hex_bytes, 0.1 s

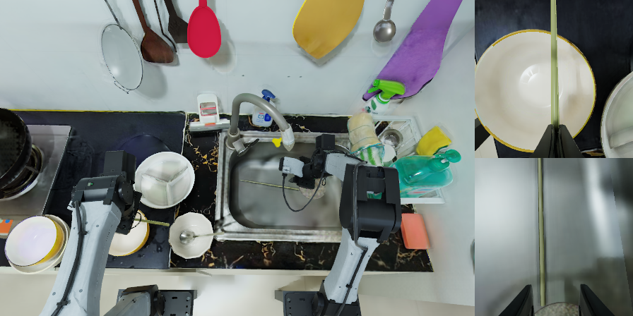R 213 891 347, -40 90 17, 17 -11 98, 31. L -290 688 153, -32 95 2, 18 3 98, 4. Camera 1003, 1 90 43, 100 -1 0

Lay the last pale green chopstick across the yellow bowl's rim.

80080A7FD800800800AC282A7EE8168068127C0FFF
